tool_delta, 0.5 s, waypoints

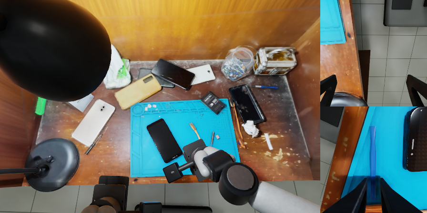R 102 613 43, -6 100 -4, -41 1 91, 17. L -112 499 -66, 0 100 0, -3 0 -100, 89. Camera 635, -1 93 37, 100 1 0

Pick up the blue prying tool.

R499499503500500500487 L500501501500500500500
